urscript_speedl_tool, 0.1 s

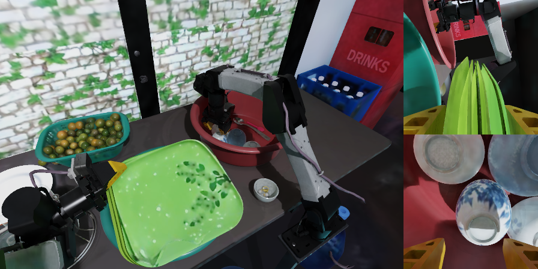R 59 561 654, 5 99 9, 82 1 -57, 48. L -187 413 319, 75 -6 66, 7 -99 -16, 46. Camera 651, 0 67 74, 100 0 0

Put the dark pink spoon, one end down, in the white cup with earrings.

speedl(in_tool([0.107, 0.021, 0.029, 0.05, 0.04, -0.74]), a=5) # right
rq_move(121) # right
speedl(in_tool([0.000, 0.000, 0.000, 0.00, 0.00, 0.00]), a=5) # left
rq_move(250) # left
